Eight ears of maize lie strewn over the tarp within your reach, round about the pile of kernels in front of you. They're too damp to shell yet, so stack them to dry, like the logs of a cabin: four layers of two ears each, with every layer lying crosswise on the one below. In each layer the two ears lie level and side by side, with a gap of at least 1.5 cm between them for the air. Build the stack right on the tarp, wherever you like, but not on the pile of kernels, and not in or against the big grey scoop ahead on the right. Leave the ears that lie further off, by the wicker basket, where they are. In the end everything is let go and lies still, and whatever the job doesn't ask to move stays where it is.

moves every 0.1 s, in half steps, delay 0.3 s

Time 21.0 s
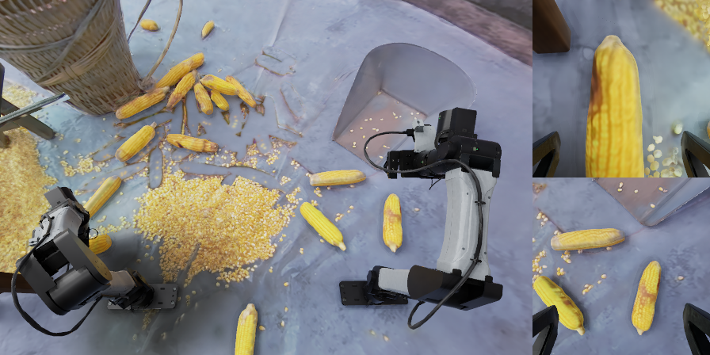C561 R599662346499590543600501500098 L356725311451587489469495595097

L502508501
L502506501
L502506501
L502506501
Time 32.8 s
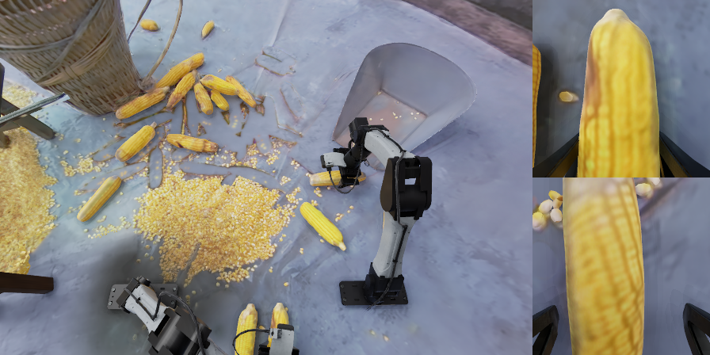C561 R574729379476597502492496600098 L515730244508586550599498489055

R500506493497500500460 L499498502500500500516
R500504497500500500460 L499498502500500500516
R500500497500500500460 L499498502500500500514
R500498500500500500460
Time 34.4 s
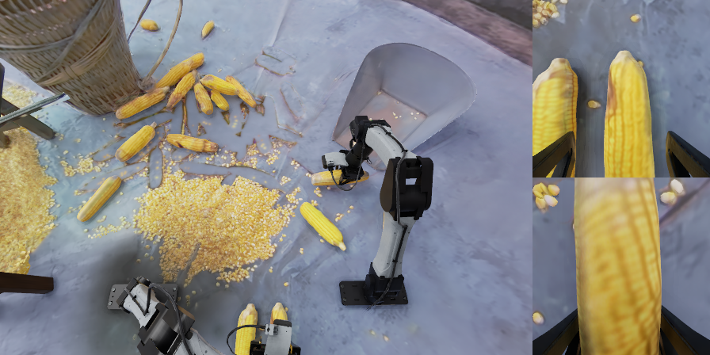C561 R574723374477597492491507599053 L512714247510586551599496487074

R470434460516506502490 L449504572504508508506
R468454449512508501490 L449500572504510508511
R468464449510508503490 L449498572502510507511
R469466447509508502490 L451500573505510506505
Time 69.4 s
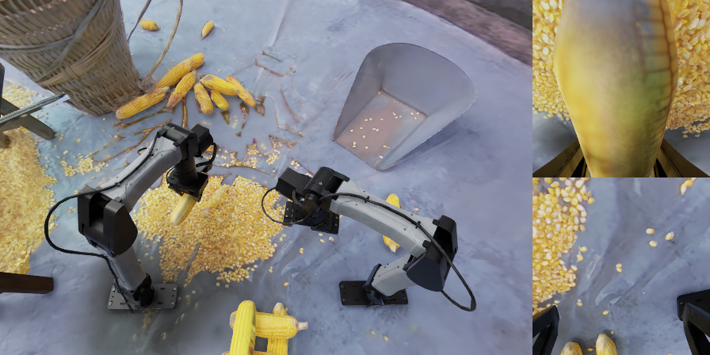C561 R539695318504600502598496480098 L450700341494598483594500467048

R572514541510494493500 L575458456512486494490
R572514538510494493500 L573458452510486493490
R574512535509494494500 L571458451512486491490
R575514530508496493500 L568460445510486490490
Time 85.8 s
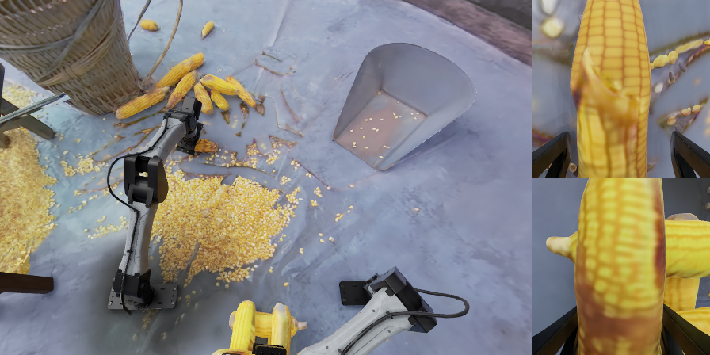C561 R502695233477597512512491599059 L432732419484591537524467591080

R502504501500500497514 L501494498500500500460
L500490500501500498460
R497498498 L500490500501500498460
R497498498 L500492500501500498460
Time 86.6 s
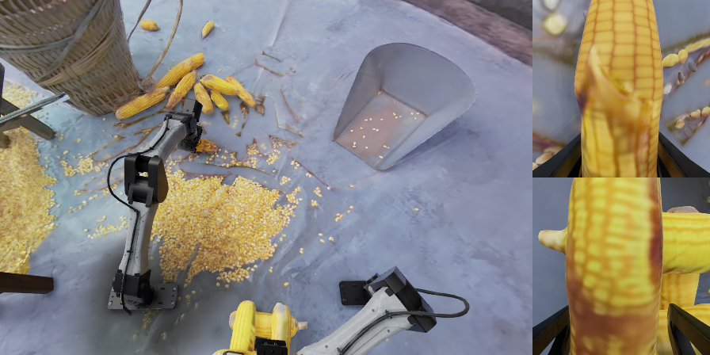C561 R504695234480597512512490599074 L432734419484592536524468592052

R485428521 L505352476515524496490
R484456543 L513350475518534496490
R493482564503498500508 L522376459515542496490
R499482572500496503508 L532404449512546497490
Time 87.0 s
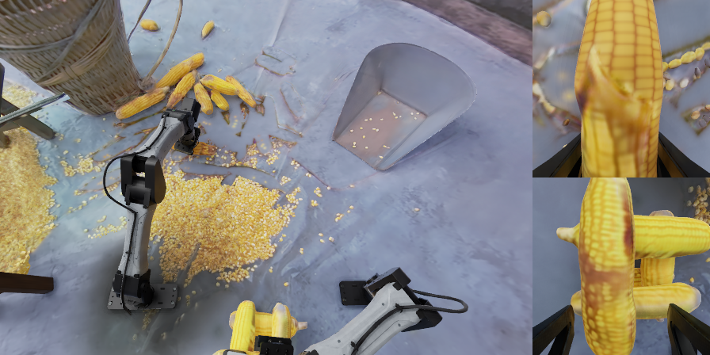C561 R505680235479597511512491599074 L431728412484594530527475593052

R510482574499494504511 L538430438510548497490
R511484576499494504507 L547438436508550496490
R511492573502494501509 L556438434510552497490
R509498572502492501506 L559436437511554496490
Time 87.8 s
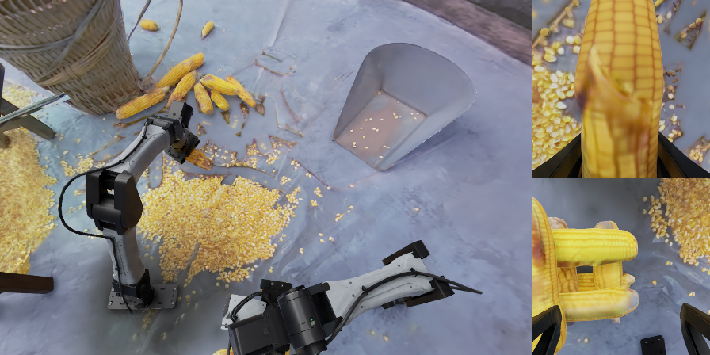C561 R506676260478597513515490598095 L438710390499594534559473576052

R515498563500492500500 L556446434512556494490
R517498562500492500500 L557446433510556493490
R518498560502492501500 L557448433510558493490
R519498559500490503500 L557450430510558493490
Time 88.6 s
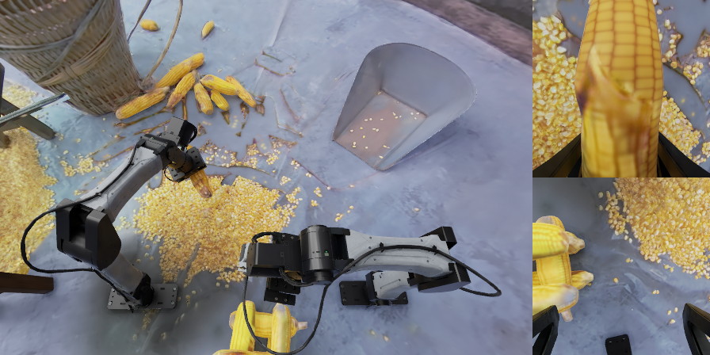C561 R513674284477596514516490598098 L451700366518593531588470538052

R525500551499492502500 L556456424507560490490
R526500549499492502500 L554456423507558490490
R526500546499490502500 L555458422507558490490
R527500545499490502500 L555458422506558489490
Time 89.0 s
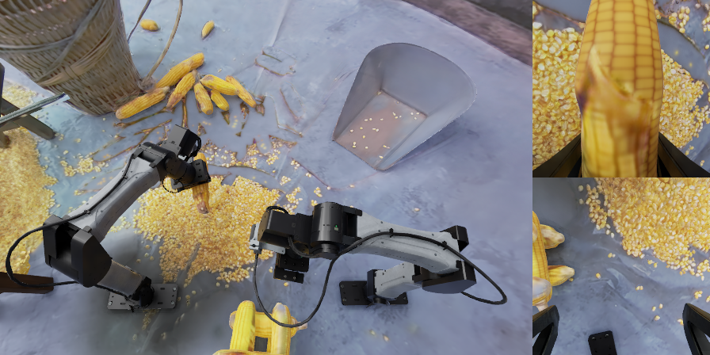C561 R518674295478596514516489598098 L457696353526593525595470514052

R526500542499490502500 L555458422506560489490
R528500540499490502500 L555458422506560489490
R530500537499490502500 L557456420506558489490
R531502535499490502500 L557454420505558486490
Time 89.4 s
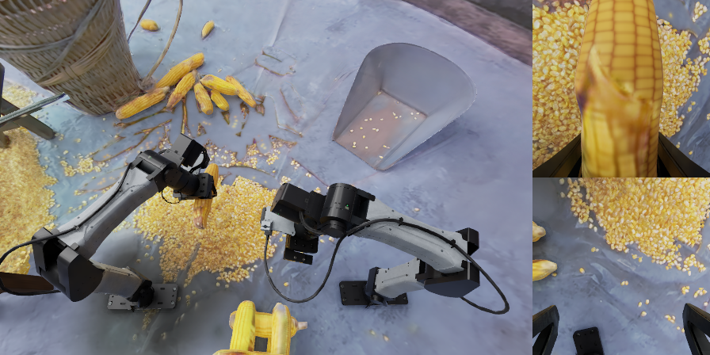C561 R524673305477596514516490598098 L464692338532594515594470485052

R532502534499490502500 L557450423506556485490
R531502533497490500500 L557444425507556483490
R532502531497490500500 L559440424506556482490
R531502528497490500500 L560436425507556480490
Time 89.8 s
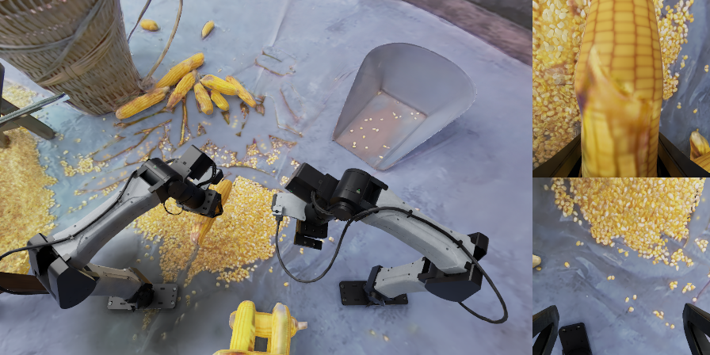C561 R529672312476596514516489598098 L469691326534594504588470463052

R530502527499490502500 L560436425507554480490
R531502525499490502500 L560438422504554481490
R531502523497490500500 L558440421504554481490
R531502523497492500500 L560442422501552481490
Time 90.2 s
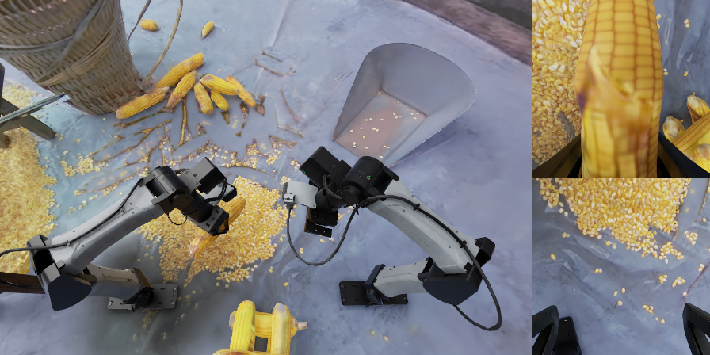C561 R535672319476596515516489598098 L475688313533594494575470441052

R528502523496492502500 L559450419499552484490
R526500522498492503500 L562456419498550486490
R525498521498490503500 L560466418497550488490
R522498521498490503500 L559468417495550486490
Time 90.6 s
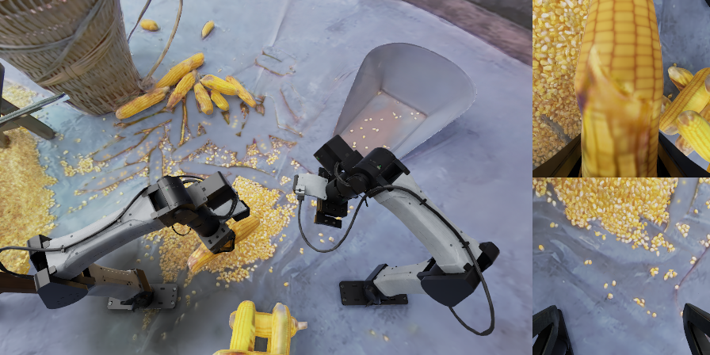C561 R542672325476596514516489598098 L481682300533593487557469424052

R521498523498492503500 L557472415495548486490
R518496523499492504500 L557472413495548486490
R515496523499492504500 L556474410494546488490
R512494524499492504500 L556474410494546488490
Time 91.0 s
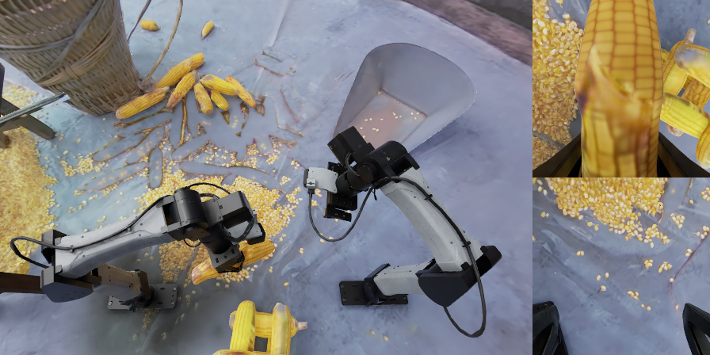C561 R548672329476596514515490598098 L488680288529593479536469412052

R512494524498492503500 L555476409493544490490
R511494523499492504500 L555478409491544488490
R506496522499494504500 L554486410491538488490
R504496518499494504500 L548494418491530488490
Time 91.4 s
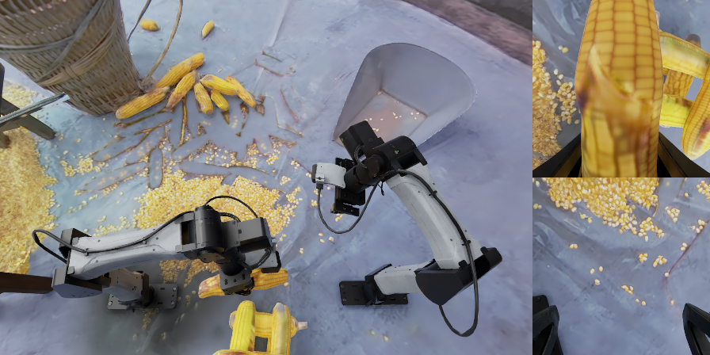C561 R553672332476596513515490598098 L495680275523593473515469406052

R501496516499494504500 L543496428491524488490
R498496513499494504500 L541492438491518488490
R494496511 L533486455490512490490
R493496510 L529490467491508488490
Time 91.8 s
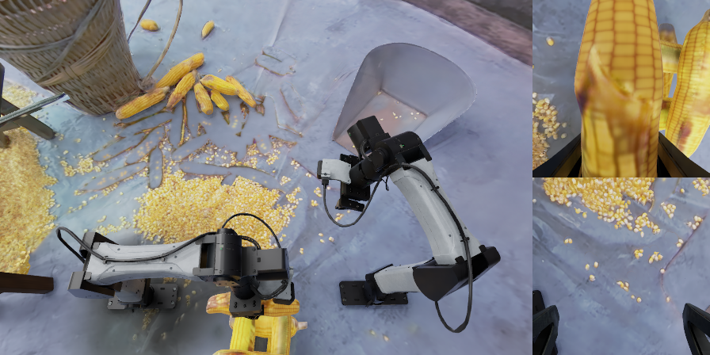C561 R557672334476596513514490599098 L500682263517593469499468405052

R491496508 L526494475491506488490
R491496508 L521502475492504491490
R491496508 L511510476491504496490
R491496508 L508512479491504498490
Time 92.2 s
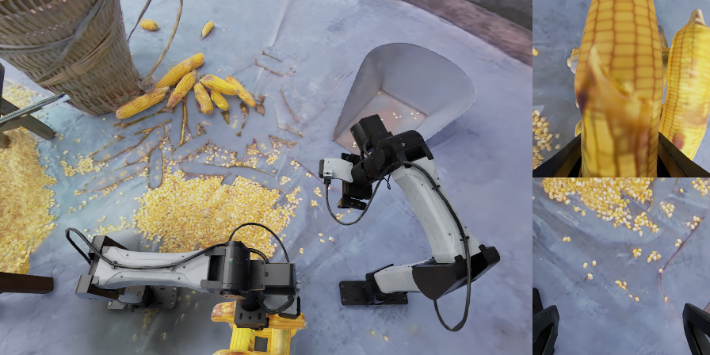C561 R557672335475596513513490599098 L503684258518593468493468405052

R494498505 L508506479491504496490
R498498503 L509506477491504496490
L508506476491504496490
L507498478491504496490
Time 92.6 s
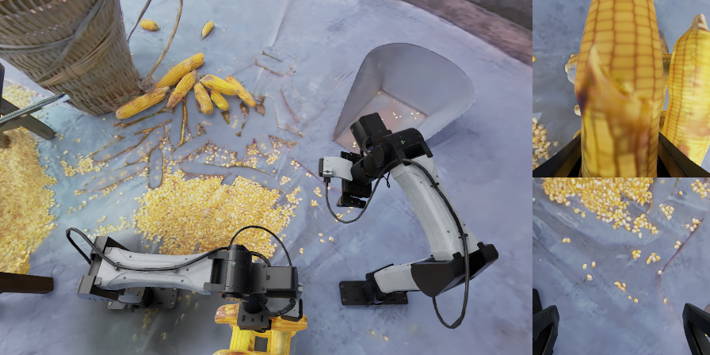C561 R557672336474596513512490599098 L504687258518593468493468405052

L507492480492504494490
L506488482492504494490
L506486482492504494490
L506486482492504494490
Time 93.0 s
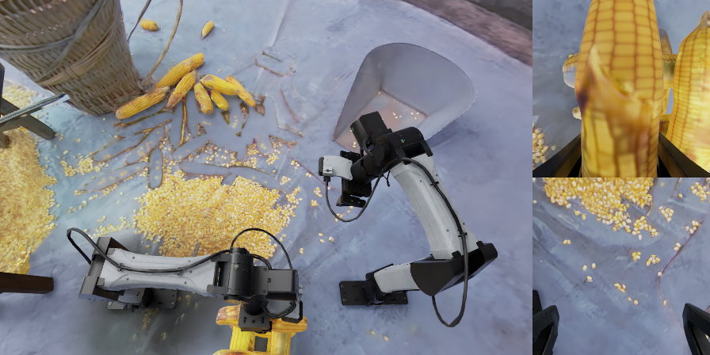C561 R557671336473596512512491599098 L505689257518593467493468405052

L506486482492504494490
L505486484492502494490
L504488488494502495490
L503490492
L501490496
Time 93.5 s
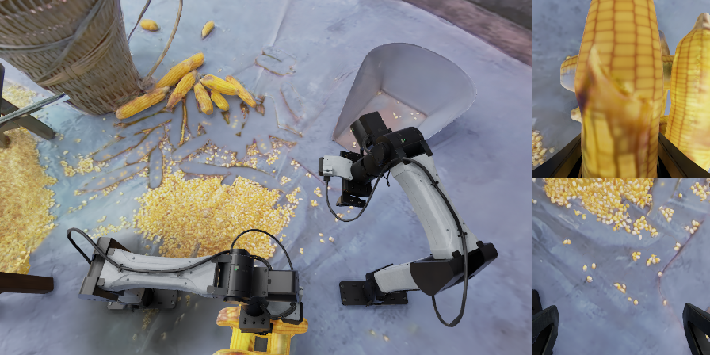C561 R557671336473596512512491599098 L505689256518592466492467406052

L501492498
L502492501
L502492501
L502492501
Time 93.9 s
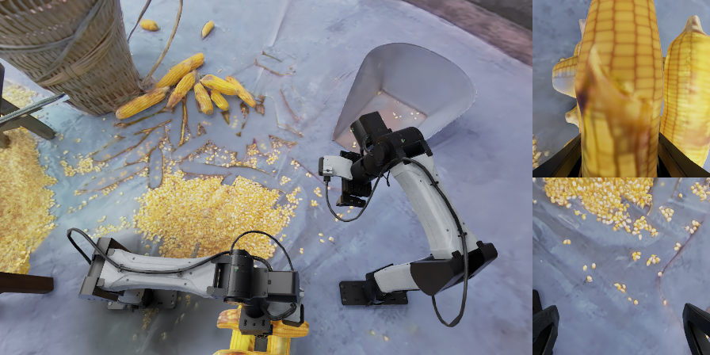C561 R557671336473596512512491599098 L505689255518591464491465407052

L502494501
L502494501
L502496501
hold
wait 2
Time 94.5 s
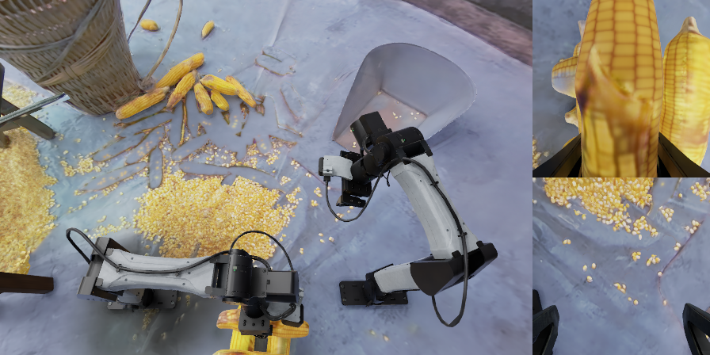C561 R557671336473596512512491599098 L505688255519591464491465407052

L504524501
L504552501498498499490
L494554501
L480544503501498513490
L486524502500498510490
L492518501500498507490
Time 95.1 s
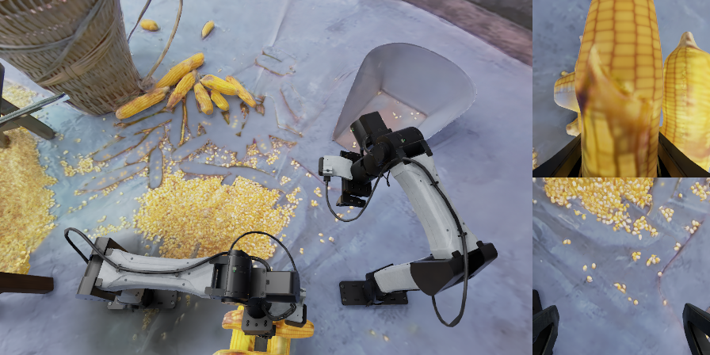C561 R557671336473596512512491599098 L508690254524590463489465407052

L492518501500500507490
L492518501500500507490
L492516501501500506490
L493514502
L496510502
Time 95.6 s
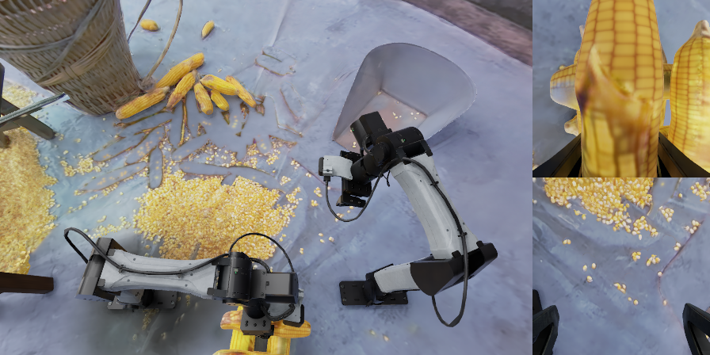C561 R557671336473596512512491599098 L507693255522590464490465407052

L499506502
L499504502499500502516
L500502500499500502516
L500502500500500500514
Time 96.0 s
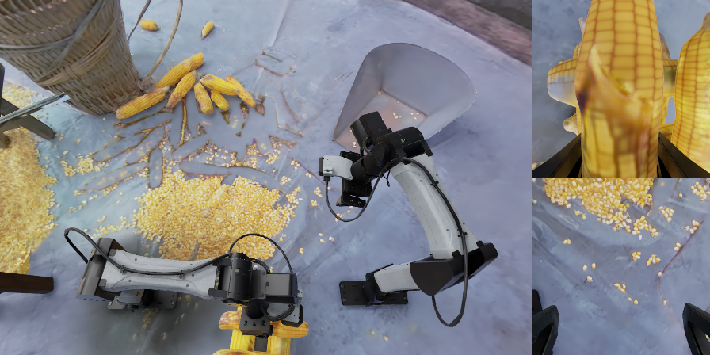C561 R557671336473596512512491599098 L506694255521591464491465407052

hold
L500504503
L500504503
L502480511
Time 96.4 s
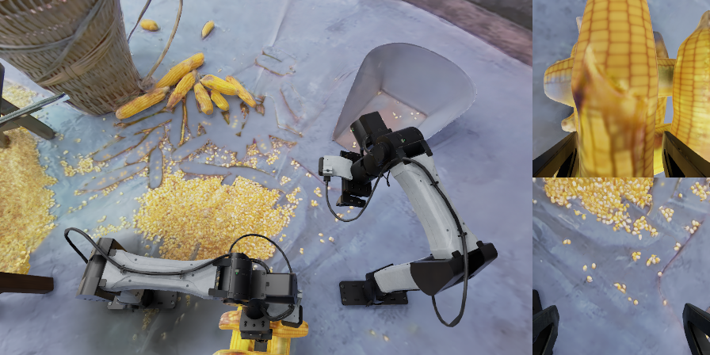C561 R557671336473596512512491599098 L506694254520590463491464407067

L502454521
L505420531504500498500
L516400542507500490500
L503412564517502487510
L487428582525502486510
L480454582526502489526
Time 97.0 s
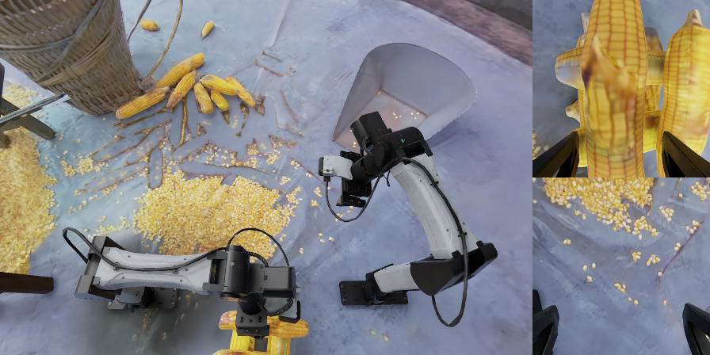C561 R557671336473596512512491599098 L503685257519591463492464407067

L481464566522504487522
L482468549518504486510
L482474539514504491500
L483482533512504494500
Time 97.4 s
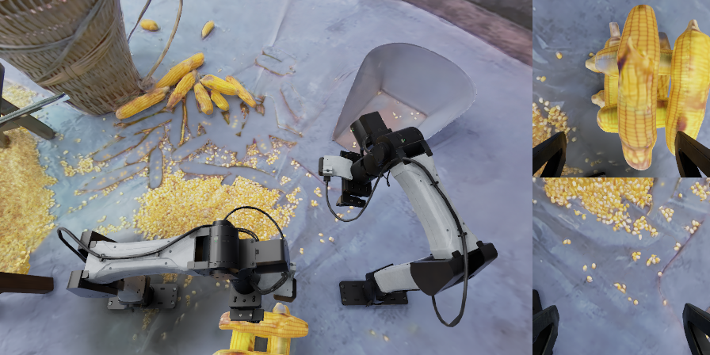C561 R557671336473596512512491599098 L501675267523593471492472404092

L487490528510504497500
L488492526510502497500
L485492524510502497500
L485492524508502499500
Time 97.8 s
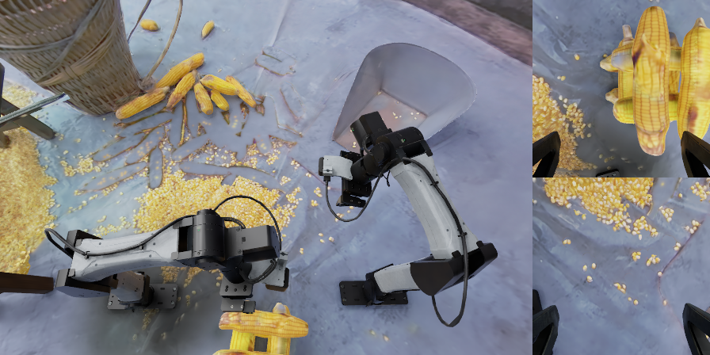C561 R557671336473596512512491599098 L499672273527593475490477403097

L487496518507502500500
L491500516506500502500
L492500514
L491500513
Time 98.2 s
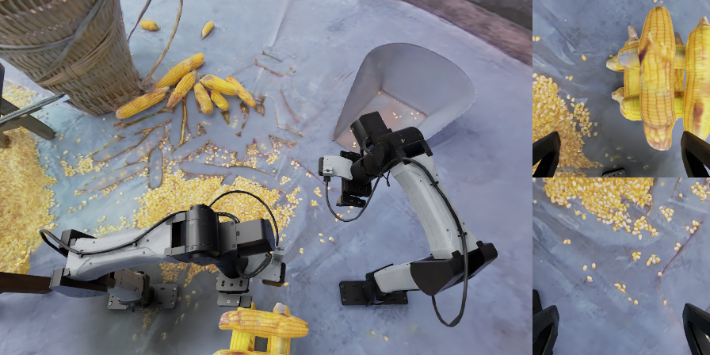C561 R557671336473596512512491599098 L497670275529593477489479403097

L492500511
L493500510
L493500510
L493500510
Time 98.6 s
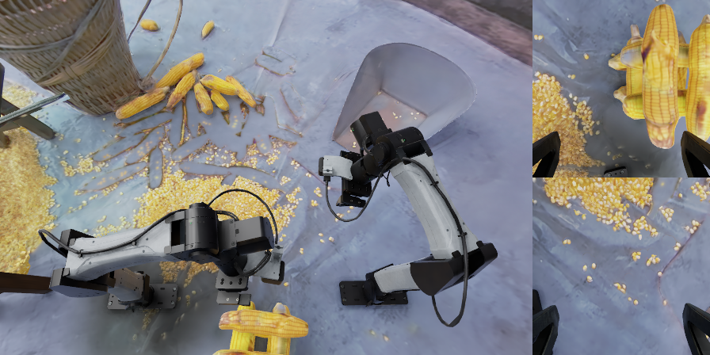C561 R557671336473596512512491599098 L497670276529593477489480403097

L497500508
L498498506
hold
hold
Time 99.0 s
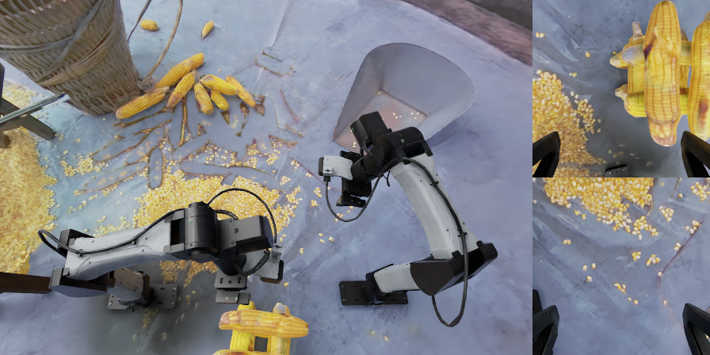C561 R557671336473596512512491599098 L496670276528593478489481403097

hold
hold
hold
hold
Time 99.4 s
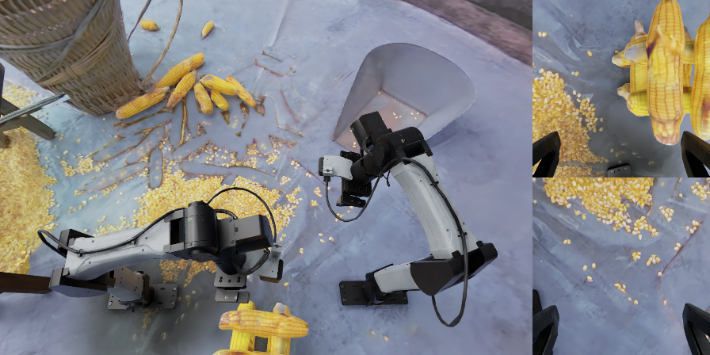C561 R557671336473596512512491599098 L496671277528594479489482402097

hold
hold
hold
hold
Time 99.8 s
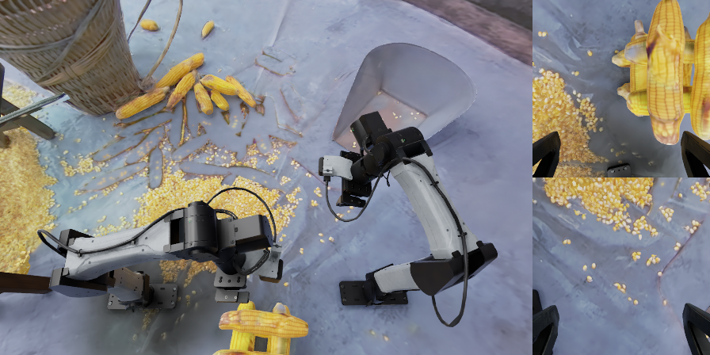C561 R557671336473596512512491599098 L496671277528594479489482402097

hold
hold
hold
hold
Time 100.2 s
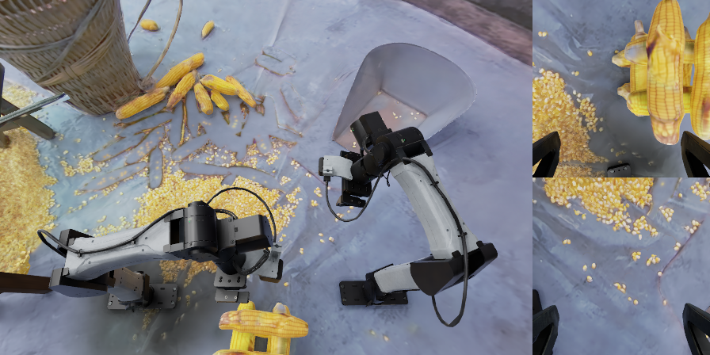C561 R557671336473596512512491599098 L496671277528594479489482402097

done
